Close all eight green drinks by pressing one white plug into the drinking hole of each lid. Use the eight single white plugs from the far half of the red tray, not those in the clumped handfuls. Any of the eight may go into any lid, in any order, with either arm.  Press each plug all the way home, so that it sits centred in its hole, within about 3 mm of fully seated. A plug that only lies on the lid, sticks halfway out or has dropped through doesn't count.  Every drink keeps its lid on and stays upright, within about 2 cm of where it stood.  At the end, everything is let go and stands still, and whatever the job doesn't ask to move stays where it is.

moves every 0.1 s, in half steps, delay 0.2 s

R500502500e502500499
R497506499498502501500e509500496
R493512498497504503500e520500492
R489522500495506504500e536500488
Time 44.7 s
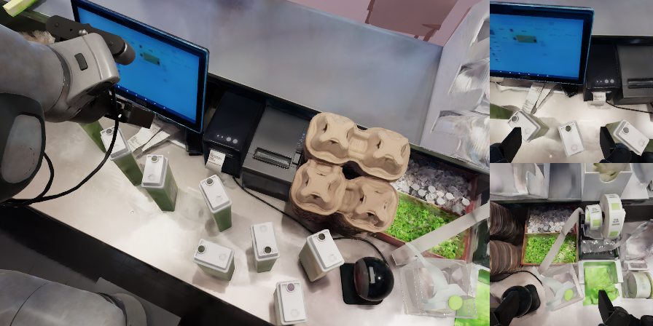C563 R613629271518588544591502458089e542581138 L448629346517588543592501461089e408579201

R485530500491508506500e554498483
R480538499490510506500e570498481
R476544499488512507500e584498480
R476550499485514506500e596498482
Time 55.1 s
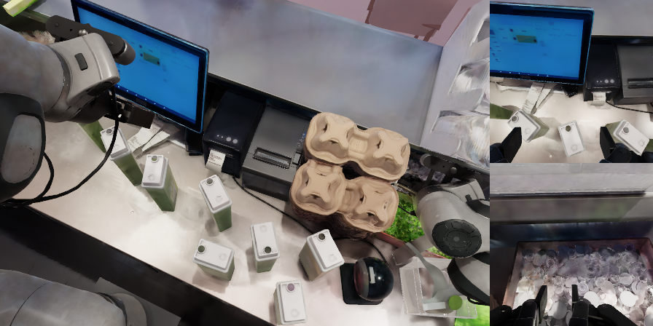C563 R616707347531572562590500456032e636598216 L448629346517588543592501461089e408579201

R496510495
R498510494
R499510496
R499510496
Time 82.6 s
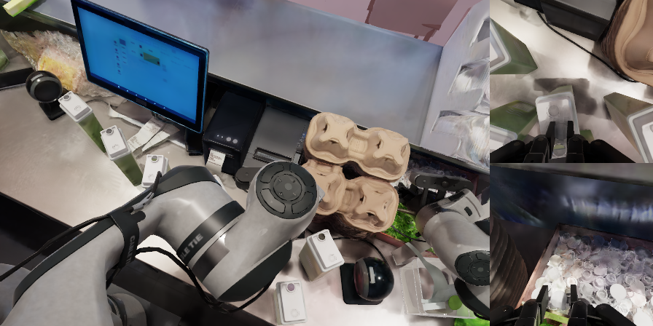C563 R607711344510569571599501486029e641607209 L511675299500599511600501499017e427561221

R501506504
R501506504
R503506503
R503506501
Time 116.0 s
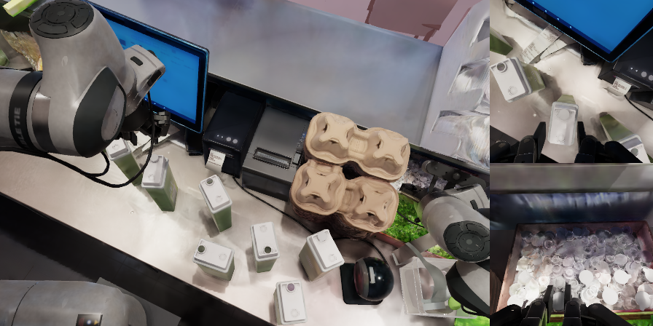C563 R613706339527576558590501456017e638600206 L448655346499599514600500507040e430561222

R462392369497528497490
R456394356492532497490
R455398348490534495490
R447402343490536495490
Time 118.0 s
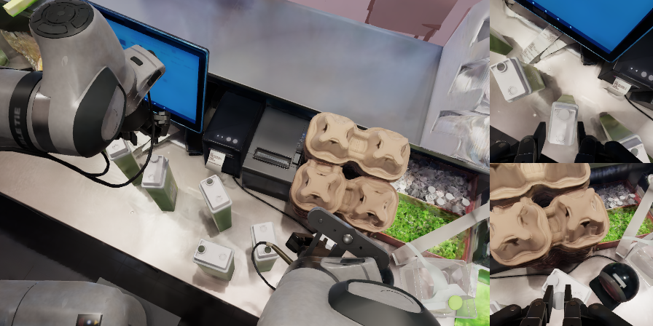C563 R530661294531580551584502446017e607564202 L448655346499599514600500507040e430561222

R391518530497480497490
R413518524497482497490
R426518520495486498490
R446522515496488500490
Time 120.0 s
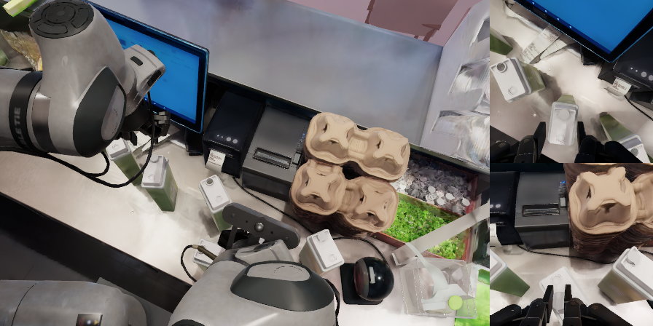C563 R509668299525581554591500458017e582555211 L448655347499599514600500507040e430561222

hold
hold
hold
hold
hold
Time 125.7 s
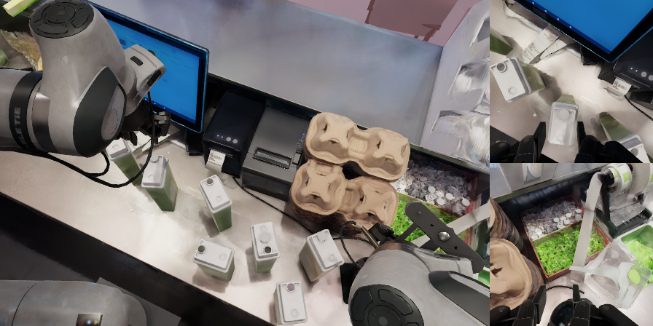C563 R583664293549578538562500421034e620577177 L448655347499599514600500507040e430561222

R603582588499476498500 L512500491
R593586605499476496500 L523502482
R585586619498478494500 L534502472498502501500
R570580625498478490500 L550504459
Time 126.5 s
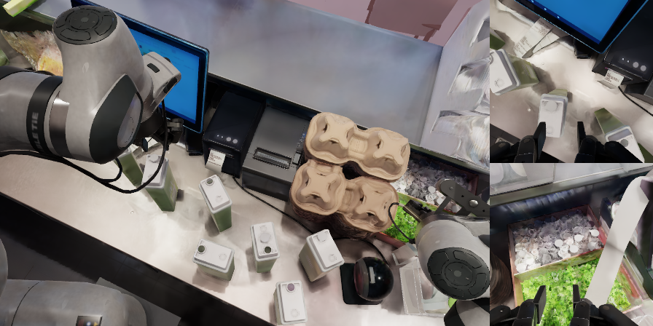C563 R609691322540577550577501436034e628583195 L459656340499599512600501504040e429562219

R533548595510474492500 L615514393
R525542585509476496500 L623516385502502499500
R519538576508476499500 L626518384
R517534566506478500500 L623518387502500499500
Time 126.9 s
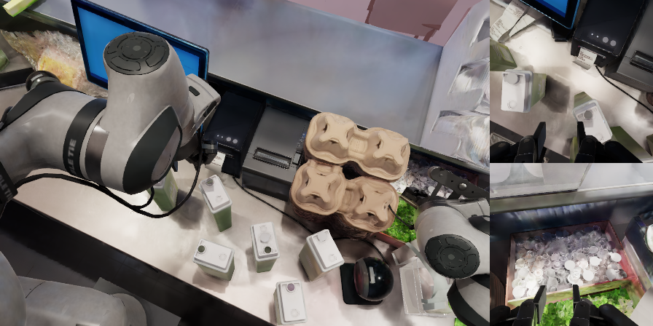C563 R614698333539573557583498445034e631587205 L476658328499599510600500502040e426565215

R517532560504480500500 L621518392502500499500
R519528548503484503500 L609516406
R521524541503486503500 L602516415499500498500
R522518530501490504500 L589518431
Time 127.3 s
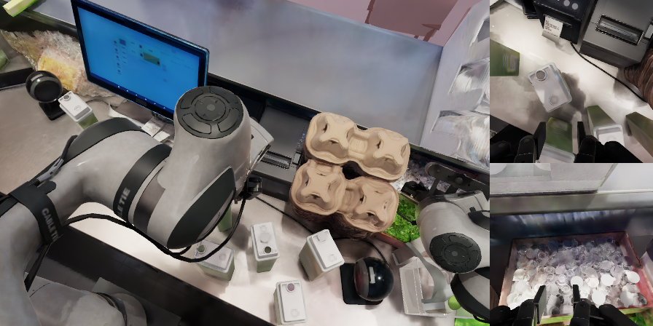C563 R617704341535571562588499452034e635594210 L496661310499599512600501500040e423566212

R523514521499492503500 L578520441
R523508515499494503500 L565524457
R520506514499494503500 L556526467499498496500
R517504511 L538530481
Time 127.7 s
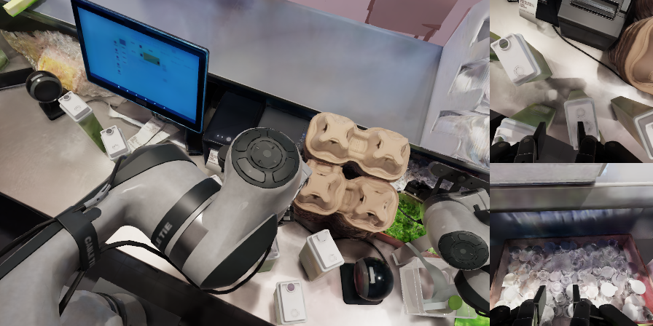C563 R621707342533571562589499454034e637598210 L506663301498599511600502499040e423566213

R516502507 L524532491
R513502506 L514528499
R510500505 L510526503
R508500503 L506524504502496495500
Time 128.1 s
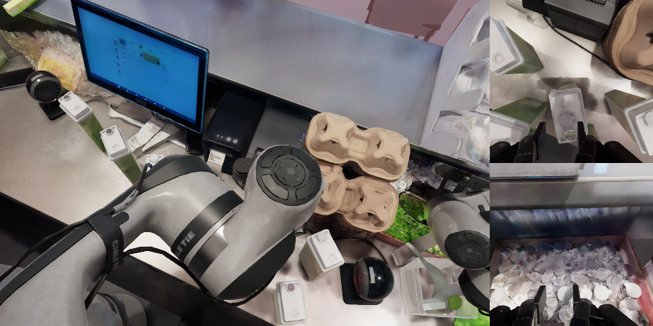C563 R623709342533572561589499454034e637599210 L510667299498600509600502498040e425564216

R507500502 L502522506503496497500
R506498504 L500516506505496496500
R506494504 L500512506505496496500e501506491
R505492507 L498508507505496496500
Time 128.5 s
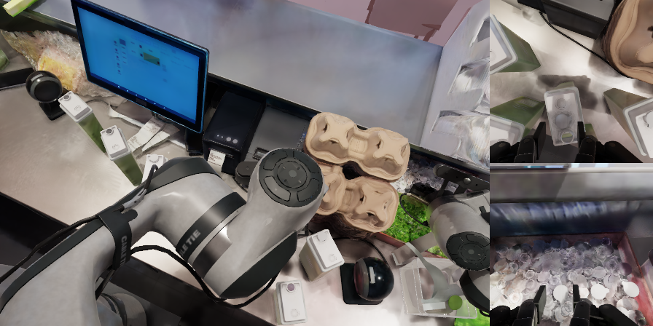C563 R624710341533572561589498454034e637599210 L511670298498600508600502498040e426563218

R505492507 L497506510505496496500
R504492505 L496504512506496498500
R502492506 L497502514506496498500
R504492505 L495502510506496498500
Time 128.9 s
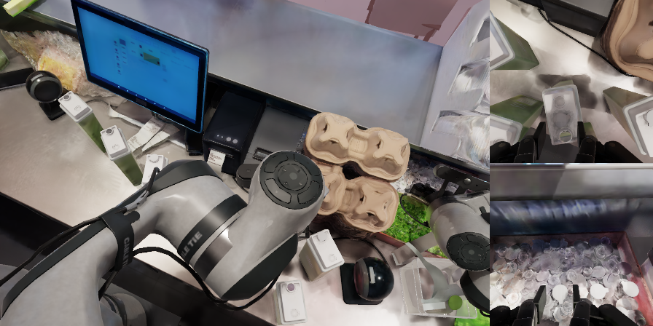C563 R624710341532572561589499455034e638600210 L511670298499600508600501498040e427563218

R501492504 L497500508
R500492504 L497500503
R497494503 L496498501
R497496503
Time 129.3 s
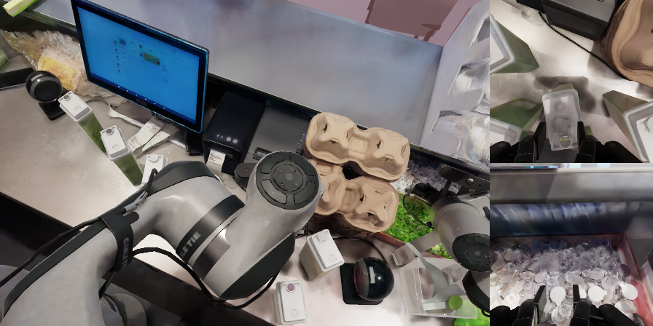C563 R625709341531572562590500456034e638601209 L511671299500600509600500500040e427563218

R496498501
hold
hold
hold
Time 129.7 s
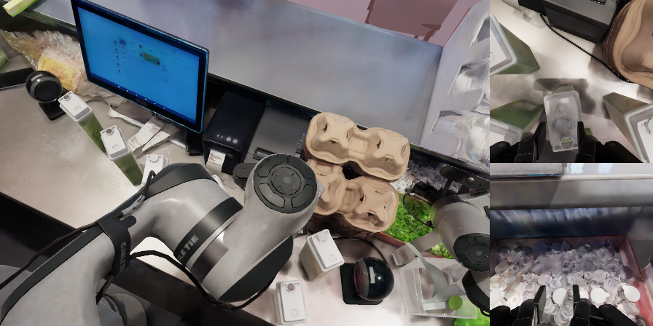C563 R624709342530572563590501456034e639602208 L510671299500599511600500500040e426564217

hold
R503506501 L501506497
R504510505 L502512499
R505514507 L502518499
R506520510 L503524501
R506522510 L503524503
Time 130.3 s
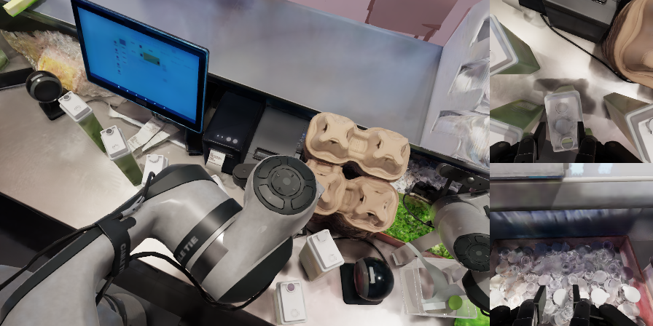C563 R624709342530571563590500456034e639602208 L510671299500599511600500500040e427564217

R506524510 L505522502
R504524509 L505516502
R503522507 L507508502
R502520506 L507506502
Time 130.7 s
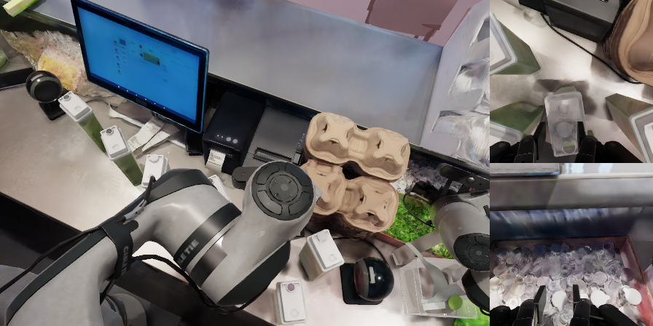C563 R625710343530571563590501456034e639603208 L510674299499599511600501500040e427564217

R503516503 L507504502
R503514503497502499466 L507504502497502499460
R503512503497502499466 L507504502497502499460
R503510503497502499469 L506502500497502499463
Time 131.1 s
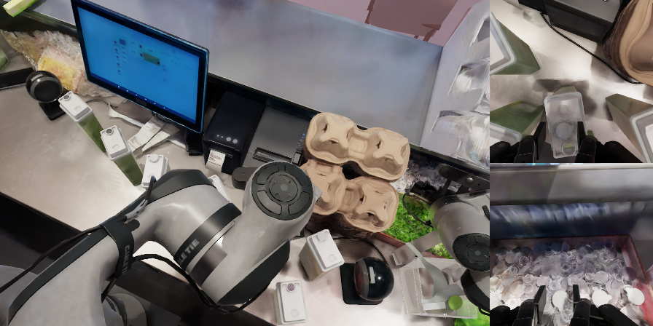C563 R625710343530571563590501456032e640604209 L510674299500599511600500500037e427563217

R503510503497502499478 L504500500498500501474
R503510501497502499483 L502498499500500500483
R502510499497502499483 L502498499500500500483
R500510496497502499483 L500498500500502500483
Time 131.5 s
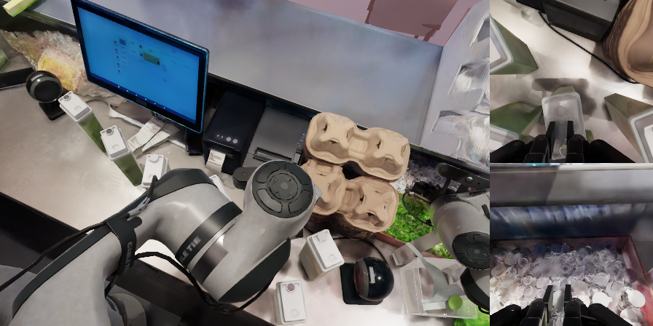C563 R625711344530571563590501456017e640604209 L510675299500599510600500500017e428563218

R500510494
R499510492
R499510492
R499508492
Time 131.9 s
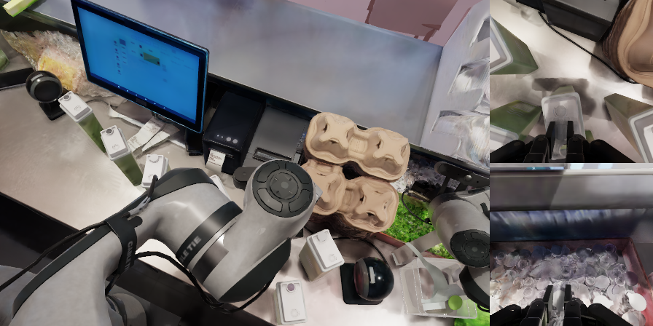C563 R625711345531571563590500456017e640604210 L511675299500599510600500500017e428563219

R494504490 L500492500
R489498489498504501490 L500484500
R477486485500510500490 L500468500
R467474481502516499490 L496454500
R454458475504522500490 L481448505
R447444469504526500490 L466446513499504503490
R449430451502528499490 L440456528497508503490
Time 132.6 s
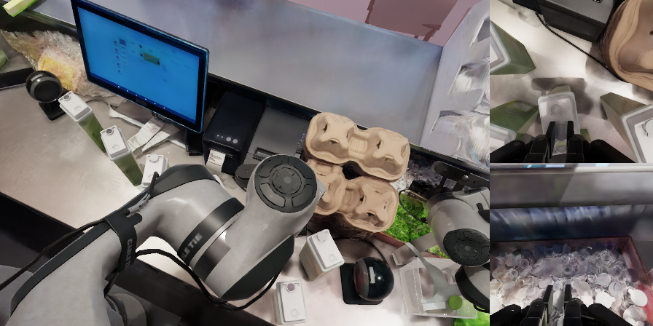C563 R623710344534571562588499452017e639603211 L512671300501600510600499500017e427563218

R453422435498530501490 L420466538495512504490
R460416408494530502490 L396476552493516505490
R467412388491530504490 L376484562493520503490
R469412372489528504490 L354488572491522504490
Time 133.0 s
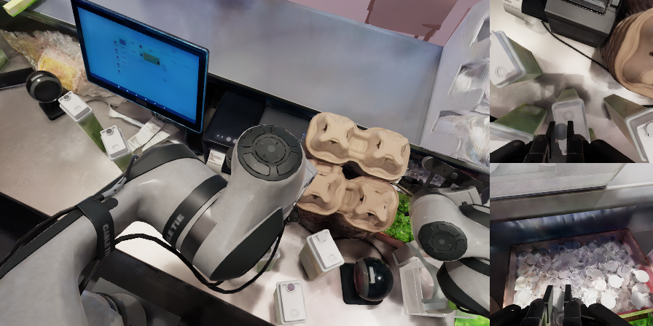C563 R614702341540572557581502442017e637598209 L505665306501600507600499495017e425563218

R469414362488526503490 L341490582489524504490
R467416356490524502490 L332492585487526505490
R465420355489520500490 L330494588487528505490
R455418348493516498490 L333496585485528506490
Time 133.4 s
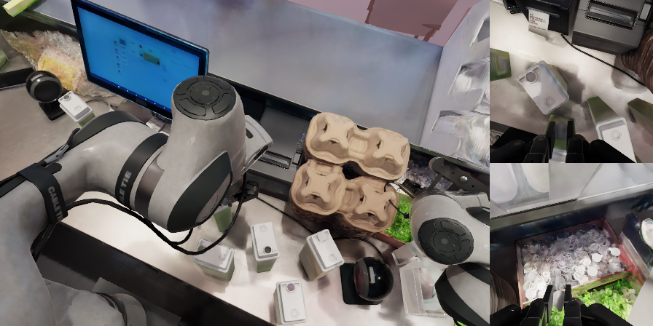C563 R608688327542577549574503433017e632588199 L484664319501600502599499484017e424562220

R445416343494512496490 L338500585483530507490
R425418342494514496490 L342500585481530507490
R409420345492516497490 L346500588481530505490
R390430361494520500490 L351500591479528506490
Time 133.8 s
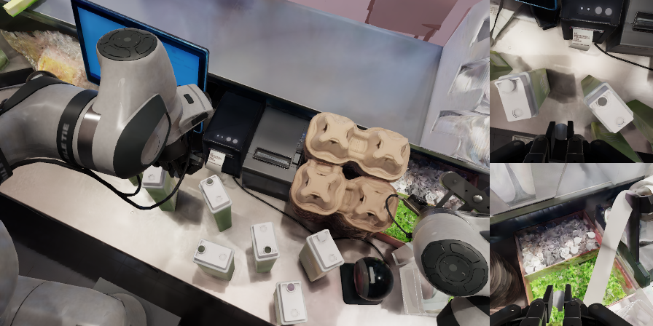C563 R599674309544578544569502427017e626582183 L459663334499600498596501471017e426559226

R378438376494522502490 L353500590479528506490
R362456395493526505490 L366502585479526506490
R348472409493530505490 L376504579480524508490
R333486426491532506490 L395506567481522507490
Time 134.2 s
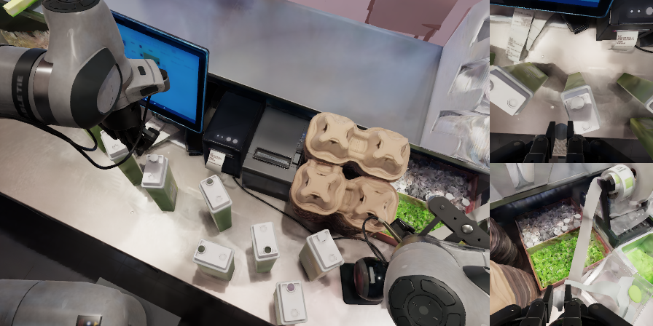C563 R581663292546581537562501421017e622579177 L437663348496600493591501459017e428554240

R330494440491532504490 L409506557483520507490
R334500454492534501490 L427506544484516504490
R337504463491536499490 L438506535486514503490
R350508473492534497490 L455508522489512504490
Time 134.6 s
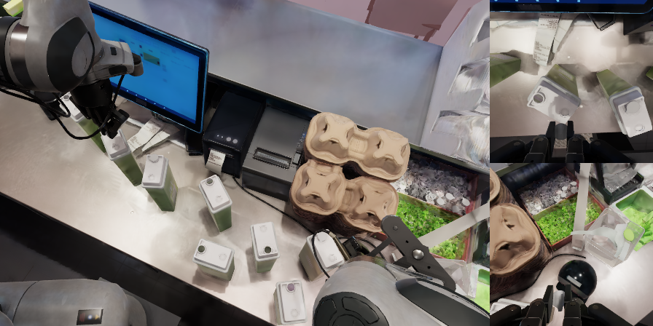C563 R550661280541587527551503414017e615571192 L421664359492599488587501451017e427552255

R358512478494532496490 L466512513491510504490
R376518486497528497490 L480514504493506503490
R391522489499526496490 L487516499494504502490
R414524493499522498490 L490516495496504501490
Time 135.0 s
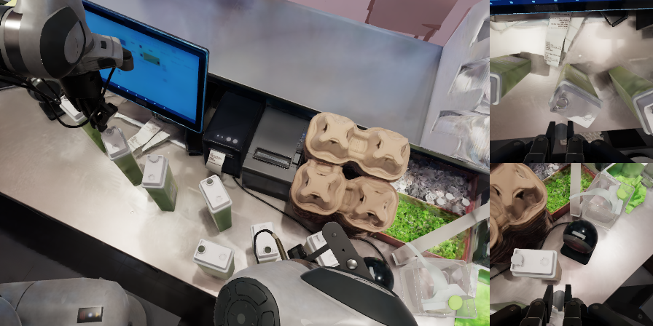C563 R531660276541589519541501409017e601561203 L417666362491598485586500448017e426552261

R429526494499520498490 L490514497
R448530494499516498490 L490510497
R464536495499514498490 L490506497
R479538495499510498490 L492504497
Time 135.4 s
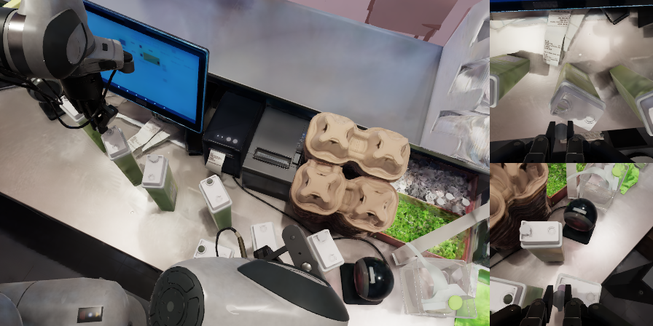C563 R519662275542589516535500406017e588556207 L417668362491598484585499448017e426552263

R490540497499510498490 L491502495
R497538497499508498490 L491502495
R499536496499508498490 L491502495
R500532496499508498490 L494502496
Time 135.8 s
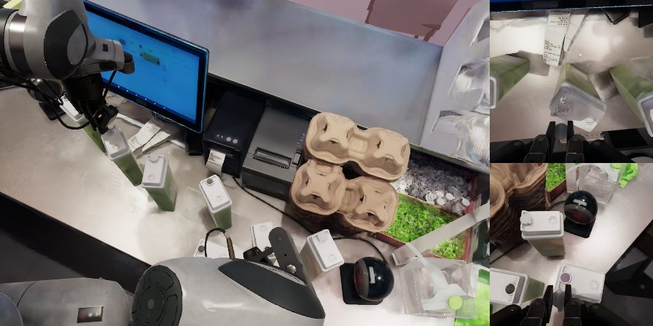C563 R516665275543589515534500406017e582554208 L417668362491598484585500448017e426552263

R502528493499508498490 L496502495
R502524493500508500490 L500502496
R502524493500508500490 L502502495
R502522493498508501490 L503500497
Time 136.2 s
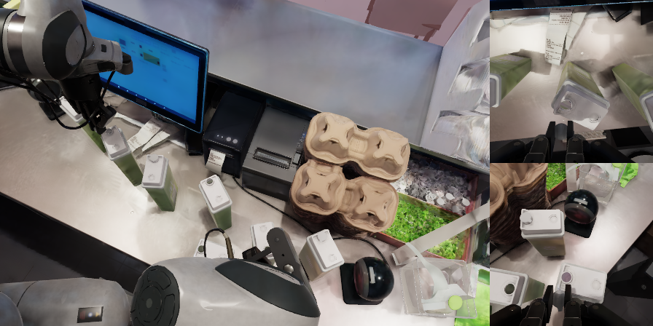C563 R516666275543589516533500406017e580554208 L415668362490598484585500447017e426552263

R502522493498506501490
R502520495
R502516495
R503512497
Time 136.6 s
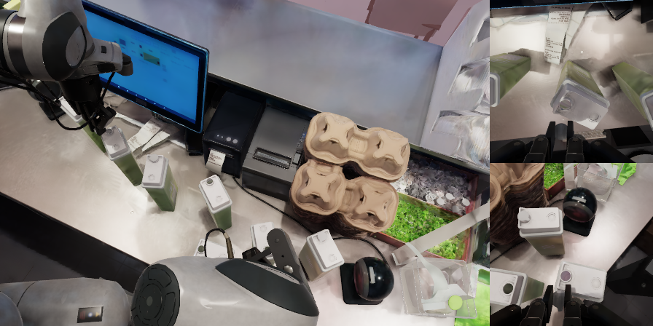C563 R516667275543589514532500405017e579554208 L415669361490598484585500447017e426552263

R504506499
hold
R503498501
hold
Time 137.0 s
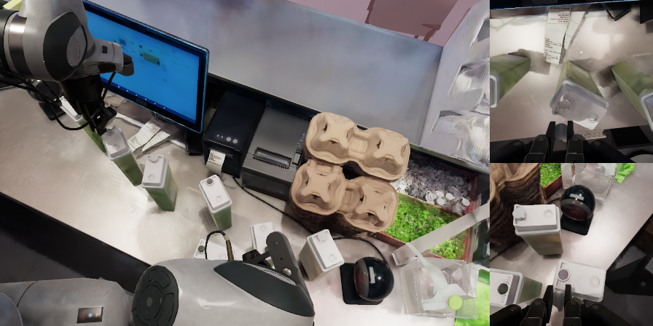C563 R516669274544589514531500405017e578554208 L416669361490598484584500446017e426552263

hold
hold
hold
hold
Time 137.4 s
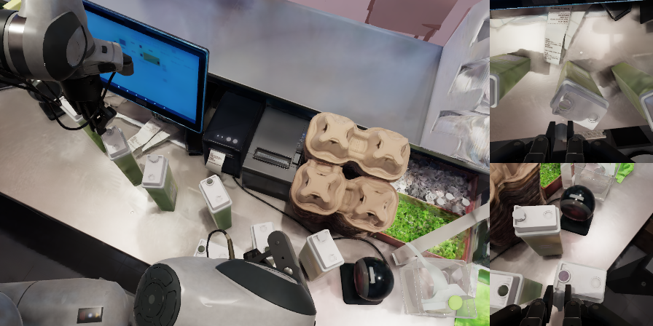C563 R516669275543589514530500405017e578554208 L416668361490598484584500446017e426552263

hold
hold
hold
hold
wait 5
